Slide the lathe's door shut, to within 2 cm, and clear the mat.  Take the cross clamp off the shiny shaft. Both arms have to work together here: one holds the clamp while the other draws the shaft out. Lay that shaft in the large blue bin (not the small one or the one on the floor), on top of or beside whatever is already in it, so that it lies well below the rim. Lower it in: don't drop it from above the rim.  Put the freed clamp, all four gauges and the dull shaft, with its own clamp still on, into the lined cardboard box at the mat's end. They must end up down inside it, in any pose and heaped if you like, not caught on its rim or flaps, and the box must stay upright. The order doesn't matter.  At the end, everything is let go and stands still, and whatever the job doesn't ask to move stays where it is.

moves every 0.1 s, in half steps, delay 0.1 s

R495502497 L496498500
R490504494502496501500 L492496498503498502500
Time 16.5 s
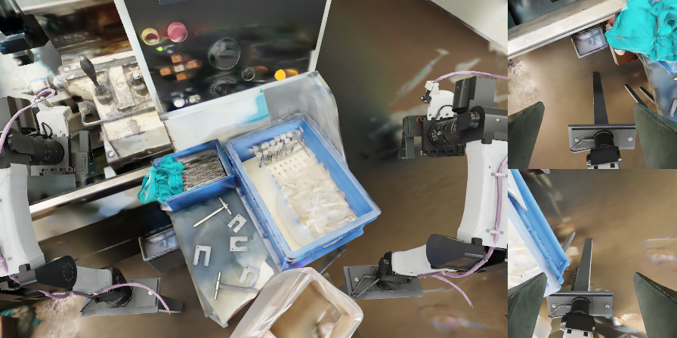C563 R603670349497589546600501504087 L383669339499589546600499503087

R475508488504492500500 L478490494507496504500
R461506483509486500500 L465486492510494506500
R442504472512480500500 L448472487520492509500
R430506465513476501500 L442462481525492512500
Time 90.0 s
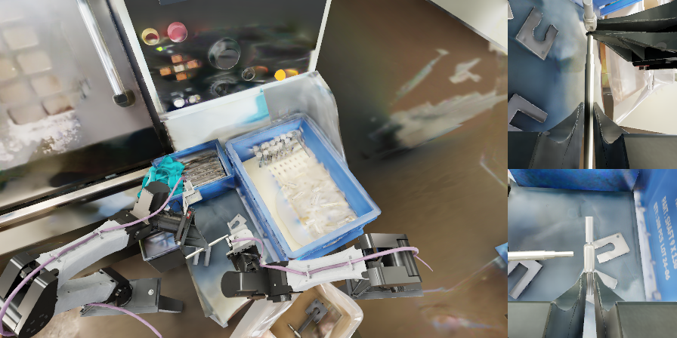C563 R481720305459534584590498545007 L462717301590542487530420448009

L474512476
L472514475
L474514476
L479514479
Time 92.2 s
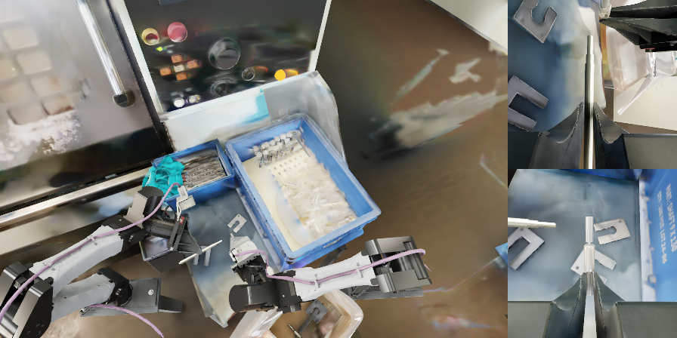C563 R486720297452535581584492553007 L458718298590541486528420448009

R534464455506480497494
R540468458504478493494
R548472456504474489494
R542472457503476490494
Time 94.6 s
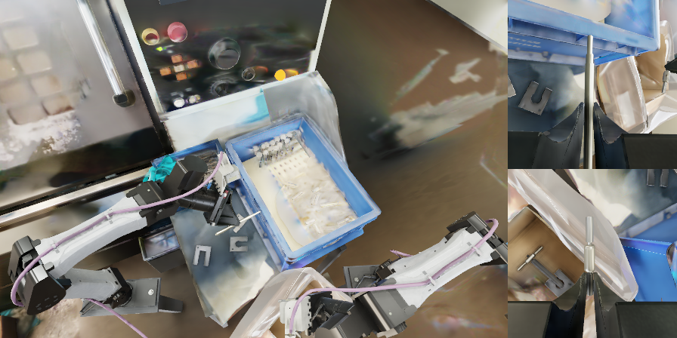C563 R525707261434573519498473596007 L487693312583556499539442428009

R518498476492470486494 L587462549518496505492
R512494482491478491494 L564470538517496503492
R512498484491476491494 L564472538517498503492
R512502484492476489494 L571472542517498503492
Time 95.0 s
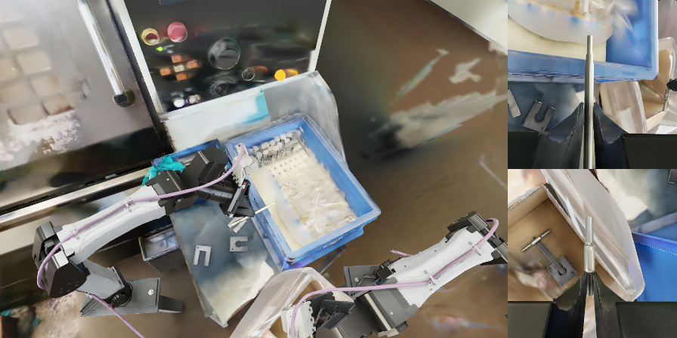C563 R528709258439579510484475596007 L497690317580560502541446426009

R515508485493472484494 L588472547517500503492
R511506488492478489494 L564482533514500503492
R510512490493478487494 L566482534515498502492
R511522492493476484494 L573478538517498503492
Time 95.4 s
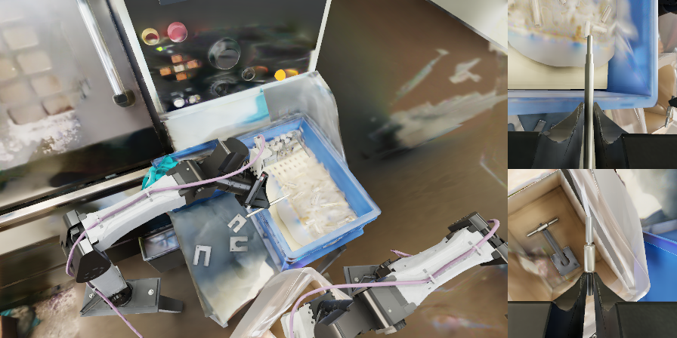C563 R530711257444583502472478594007 L507689322579562504542450424009

R515530494495472481494 L589474545520500502492
R515528494495478484494 L566484534517500503492
R519536495497476480494 L563500535519500506492
R521542496497474477494 L566510537525500509492
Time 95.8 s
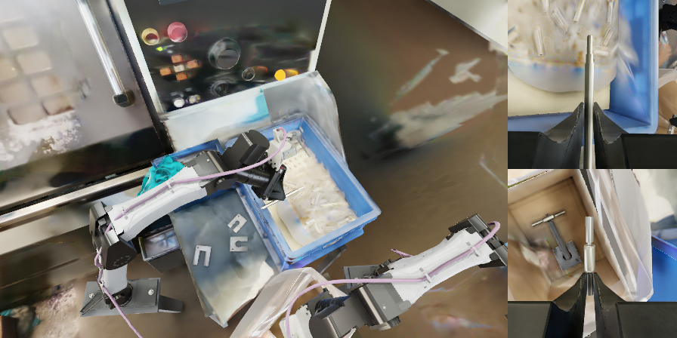C563 R531713256450586495461482590007 L518688328577564506543455422009

R523550497497472473494 L581516543529500509492
R527556497496468470494 L566546537532502516492
R528558495495466472494 L549564535536500518492
R528556495494468474494 L534566530538500519492
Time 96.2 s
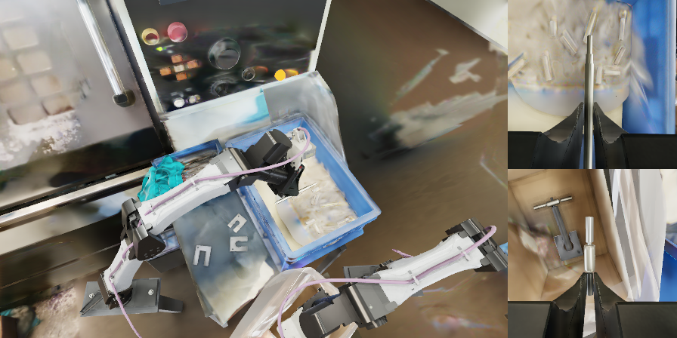C563 R534719257461592491449487585007 L528693332573568511544466417009

R528562495495470476494 L526566528539500517492
R528570495493474480494 L518572526538500519492
R525574496494478483494 L509586521534500521492
R526580499494482485494 L503604515528500523492
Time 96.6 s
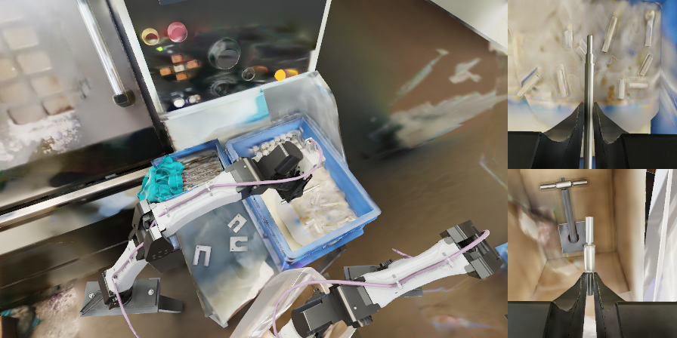C563 R537729257474595486437493577007 L531702335569570521545482412009

R525586500493486487494 L501612514525500521492
R524570502494490490494 L497592510519498520492
R524564502496494491494 L497576505514498517492
R519560499494496494494 L502558505510498510492
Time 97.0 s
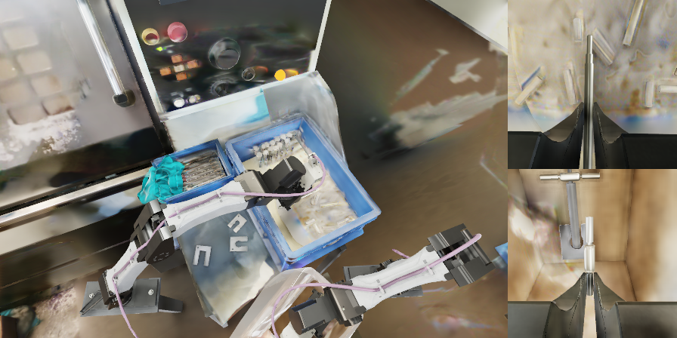C563 R539740257479596485432497573007 L531716336564572527545494411009

R520560502494496494494 L503552504509500508492
R523548504495498493494 L501548503507500508492
R520538502496498495494 L500542500505500507492
R514534499496500495494 L503534499505498507492
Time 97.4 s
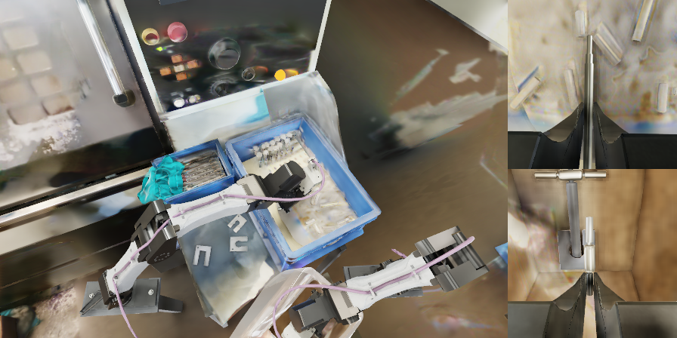C563 R541748258479597484431497572007 L531721337563572528544497410009

R516534500496500495494 L503532499505498507492
R516530500496500495494 L503530499505498507492
R516526500496500495494 L503532499503498506492
R514522499496500495494 L503532499503500506492
